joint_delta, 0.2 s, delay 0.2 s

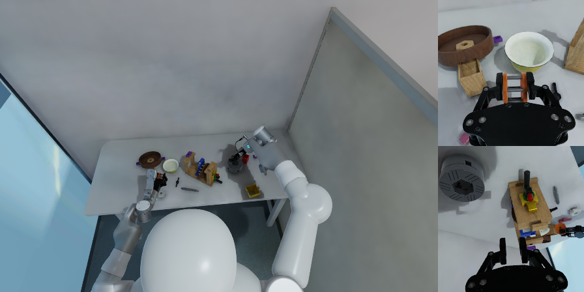R joints 103 26 -112 -45 -113 -44 -58, 617 -150 204, 20 46 -86, -81 58 13, 19. L joints -12 29 21 -96 -35 27 15, 596 231 82, 93 -10 -34, -11 -99 0, 29. Camera -57 -51 1142, 63 -3 -78, -3 -100 1

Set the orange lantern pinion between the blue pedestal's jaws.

R500500500500500500500499 L500502498499499500499471
